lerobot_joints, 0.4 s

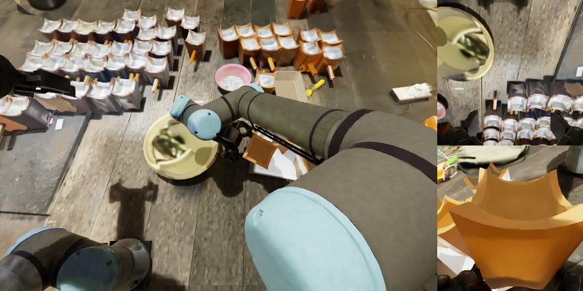R joints 119 -66 104 -88 -125 -10, 373 -118 99, -17 -76 -63, -83 45 -32, 78. L joints 73 -126 113 -103 -83 -15, 371 369 422, 46 0 -89, -2 100 -1, 88. Camera 78 4 770, 42 0 -91, 0 -100 0
{"right_j1.pos": 119.5, "right_j2.pos": -66.4, "right_j3.pos": 104.0, "right_j4.pos": -88.3, "right_j5.pos": -125.5, "right_j6.pos": -10.1, "right_grip.pos": 89, "left_j1.pos": 73.3, "left_j2.pos": -126.2, "left_j3.pos": 112.5, "left_j4.pos": -103.2, "left_j5.pos": -83.2, "left_j6.pos": -15.1, "left_grip.pos": 100}

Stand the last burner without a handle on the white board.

{"right_j1.pos": 119.5, "right_j2.pos": -64.5, "right_j3.pos": 109.2, "right_j4.pos": -91.4, "right_j5.pos": -129.3, "right_j6.pos": -28.7, "right_grip.pos": 42, "left_j1.pos": 73.3, "left_j2.pos": -126.2, "left_j3.pos": 112.5, "left_j4.pos": -103.2, "left_j5.pos": -83.2, "left_j6.pos": -15.1, "left_grip.pos": 100}
